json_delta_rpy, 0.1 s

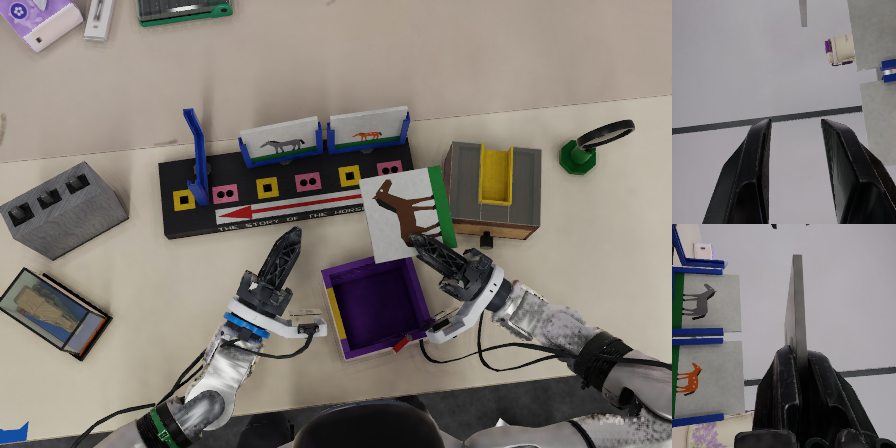R 267 -101 162, 60 77 20, -18 -11 98, 5. L 284 44 183, 81 -55 21, 32 11 -94, 28. Camera 70 17 958, 28 -3 -96, -11 -99 0

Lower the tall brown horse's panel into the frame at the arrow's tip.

{"right": {"position": {"x": 4.7, "y": 8.2, "z": 3.4}, "rotation": {"roll": 0.0, "pitch": -1.2, "yaw": 0.6}, "grip": 0.00}, "left": {"grip": 0.36}}
